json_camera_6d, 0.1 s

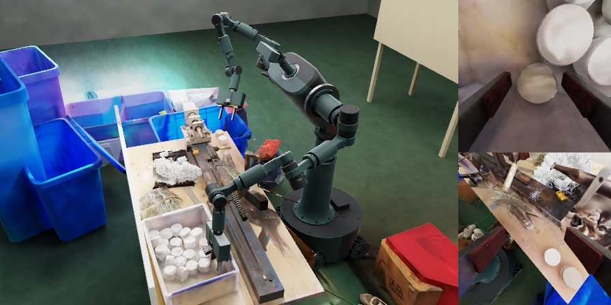R -15 -191 2200, -23 96 -15, -89 -15 43, 67. L -49 422 1550, -5 89 45, -38 -44 81, 57. Camera 1268, 0 -83 -56
{"right": {"position": [-0.015, -0.191, 2.200], "rotation": [-0.397, -0.230, -0.889, -0.888, -0.147, 0.435], "gripper": 0.067}, "left": {"position": [-0.049, 0.422, 1.550], "rotation": [-0.922, 0.129, -0.364, -0.383, -0.438, 0.814], "gripper": 0.057}}

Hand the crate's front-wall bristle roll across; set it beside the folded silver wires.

{"right": {"position": [-0.015, -0.191, 2.197], "rotation": [-0.401, -0.231, -0.887, -0.887, -0.145, 0.438], "gripper": 0.065}, "left": {"position": [-0.049, 0.424, 1.552], "rotation": [-0.922, 0.122, -0.368, -0.383, -0.437, 0.814], "gripper": 0.057}}
